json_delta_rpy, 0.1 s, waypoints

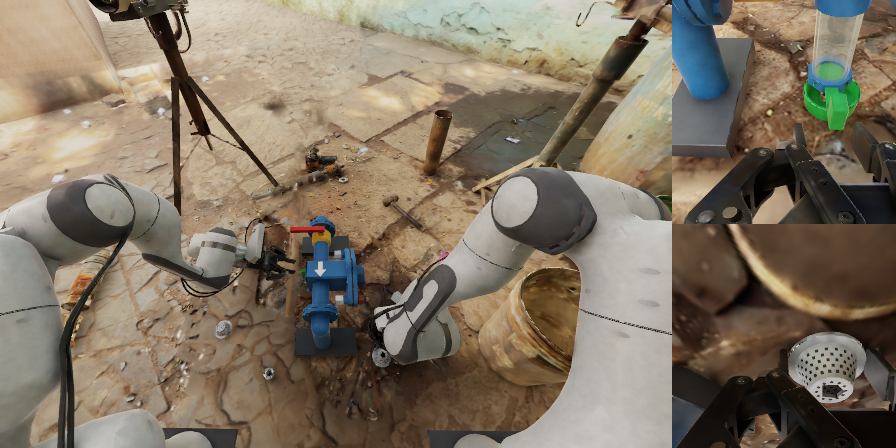R 273 -159 10, -24 24 -94, -71 -71 0, 61. L 555 161 83, 8 -85 -52, -100 -8 -3, 42. Camera 60 -12 919, 64 1 -76, 1 -100 -1

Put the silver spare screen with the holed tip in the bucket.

{"right": {"position": {"x": -0.3, "y": 0.1, "z": -0.1}, "rotation": {"roll": 0.3, "pitch": 0.0, "yaw": -0.2}, "grip": 0.24}, "left": {"position": {"x": -13.7, "y": 6.4, "z": 11.2}, "rotation": {"roll": 0.0, "pitch": 1.0, "yaw": -1.5}}}
